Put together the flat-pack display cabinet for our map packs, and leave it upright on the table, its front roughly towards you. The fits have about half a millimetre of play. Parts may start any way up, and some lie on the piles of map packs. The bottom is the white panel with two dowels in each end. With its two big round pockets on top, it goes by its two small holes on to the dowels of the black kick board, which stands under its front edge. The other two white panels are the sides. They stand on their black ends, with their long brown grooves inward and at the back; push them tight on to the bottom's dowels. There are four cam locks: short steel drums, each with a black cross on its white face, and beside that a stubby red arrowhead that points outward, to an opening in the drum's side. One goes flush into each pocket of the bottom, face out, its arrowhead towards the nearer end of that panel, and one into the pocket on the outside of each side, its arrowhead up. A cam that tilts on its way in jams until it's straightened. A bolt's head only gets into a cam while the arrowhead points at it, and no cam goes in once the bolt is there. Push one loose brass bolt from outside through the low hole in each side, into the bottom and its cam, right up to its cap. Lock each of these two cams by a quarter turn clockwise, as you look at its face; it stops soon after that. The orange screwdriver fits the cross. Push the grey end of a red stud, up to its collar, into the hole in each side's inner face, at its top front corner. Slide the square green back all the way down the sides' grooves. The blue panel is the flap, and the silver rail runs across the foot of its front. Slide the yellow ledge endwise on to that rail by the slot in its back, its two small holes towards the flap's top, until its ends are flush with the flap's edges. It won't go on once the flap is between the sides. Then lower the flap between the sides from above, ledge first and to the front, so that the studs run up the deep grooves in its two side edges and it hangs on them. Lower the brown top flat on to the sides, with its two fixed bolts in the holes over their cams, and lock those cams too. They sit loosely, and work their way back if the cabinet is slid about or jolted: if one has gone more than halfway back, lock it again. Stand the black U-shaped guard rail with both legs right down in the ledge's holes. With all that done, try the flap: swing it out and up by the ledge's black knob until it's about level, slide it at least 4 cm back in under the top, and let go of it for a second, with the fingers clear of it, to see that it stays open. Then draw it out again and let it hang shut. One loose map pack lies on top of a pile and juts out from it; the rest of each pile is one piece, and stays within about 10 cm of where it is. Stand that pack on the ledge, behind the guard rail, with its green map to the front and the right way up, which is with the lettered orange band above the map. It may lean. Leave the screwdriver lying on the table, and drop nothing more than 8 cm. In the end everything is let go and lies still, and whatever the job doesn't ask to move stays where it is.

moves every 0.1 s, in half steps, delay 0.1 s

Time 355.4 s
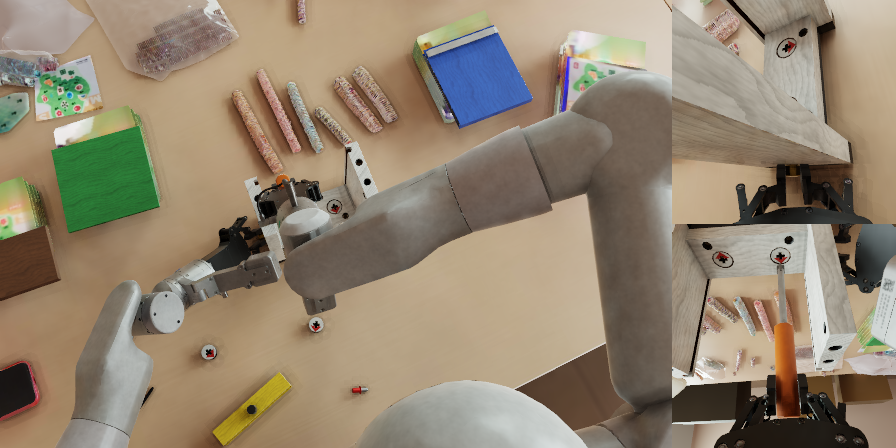C573 R481733337481580557406501467020e566650317 L468777331551562560535549420013e420710218

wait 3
L499500502500500500514
L499500502500500500509
L500500500500500500506
L503504497
L503504497
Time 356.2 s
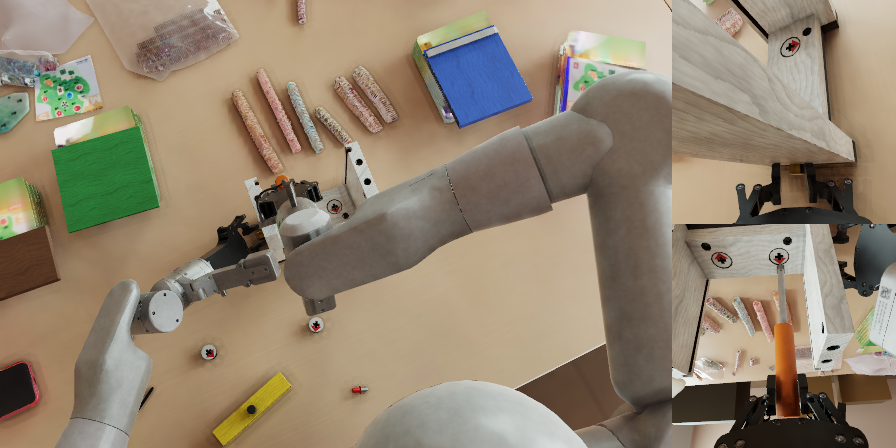C573 R481733336481580557406501467020e566650317 L468776332550561561536549421022e420710218

L503504497
L496496491
L488488482
L483482479
L481482480
L487490488
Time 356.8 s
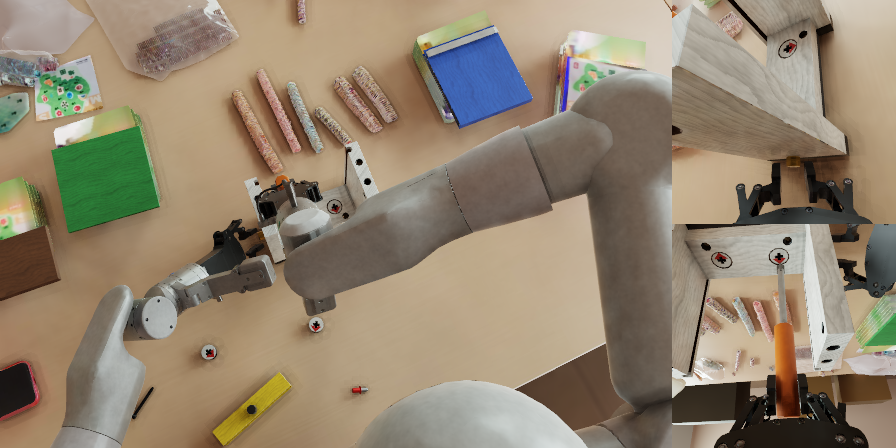C573 R481733336481580557406501467020e566650317 L466774329551561561536549421022e418708216

L493498496
hold
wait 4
R524502482488508499490 L478480490497490495500
R546502463474516497490 L460460479497478489500
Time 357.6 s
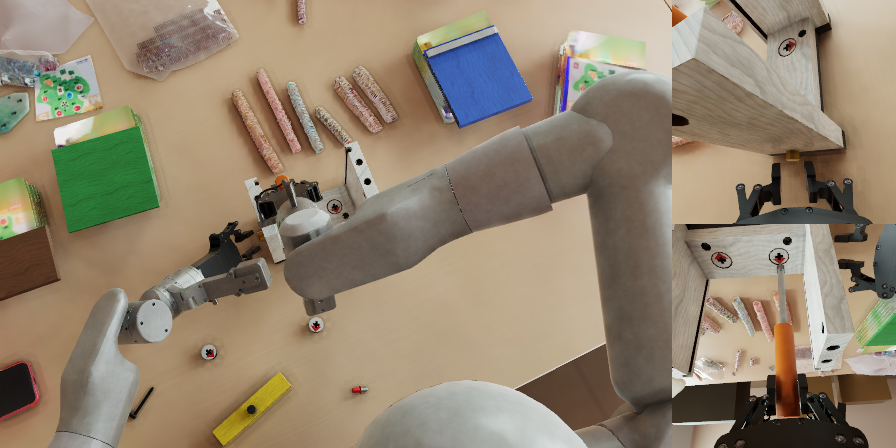C573 R482733335482581555405501468020e567650317 L465772327551561561537548421022e416706213

R571502447459524499490 L434438467496466484500
R589506433451530499490e576484502 L423426456493460479500
R592518436448532500490e584488498 L410420450494458478500
R585518449451532505490 L409420448494456478500
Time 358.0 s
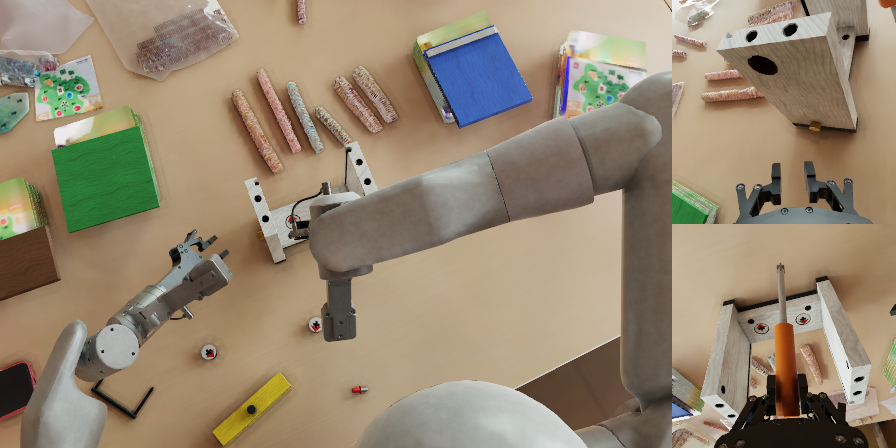C573 R497736322491595528401495486020e579650318 L451758321542556571563538433022e411695200

R581528454448534506490 L405432445491456479500e475386433
R577538455446536508490 L406442443491458479500e476356458
R571540462447538512490e596528477 L406458443493458481500
R567540467449540513490e596524469 L406472441490462483500
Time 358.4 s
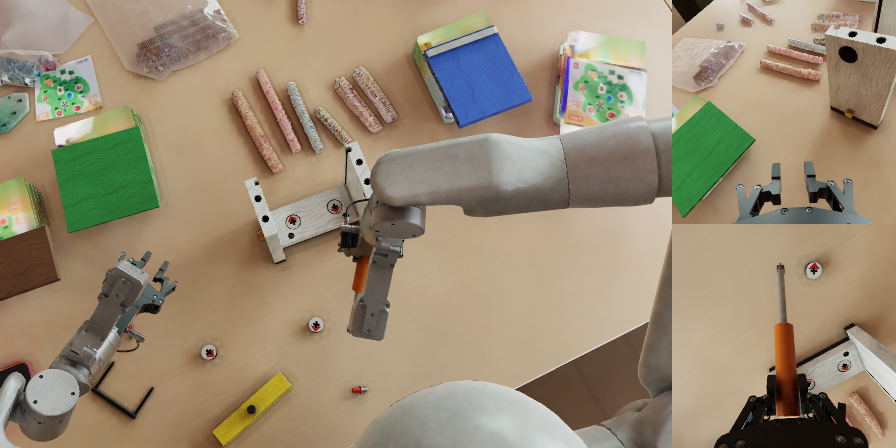C573 R512741310488599492401489513020e598655315 L431742311526552581588521458022e406669190

R566538485455540514490 L404486434488464482500
R563540490456542517490 L392490433488460482500
R565544506458548517490 L409490446492466485500
R566546518459550520490 L430488462494474490500
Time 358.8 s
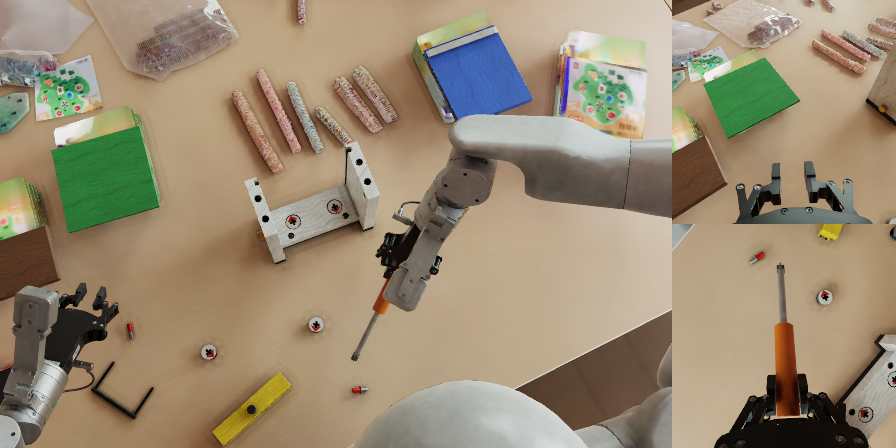C573 R524748306470589465411487545020e616662308 L411738299511555583599504485022e406639196

R568550538466550519490 L462494481497486495500e507492483
R569554550470548519490 L487496494e501508480
R569560565477546516490
R570568576480546513490
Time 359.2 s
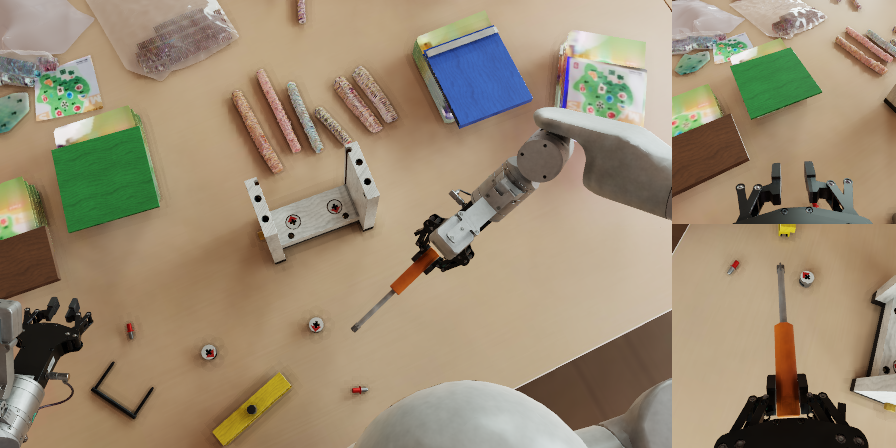C573 R536757315443572461434488574020e628668299 L404736295505556582600500493022e408636194

R570572586484544512490
R570578592489542511490e491556495
R555566571492534508490e486554498 Le499512487
R543554547492524506490 Le500514485
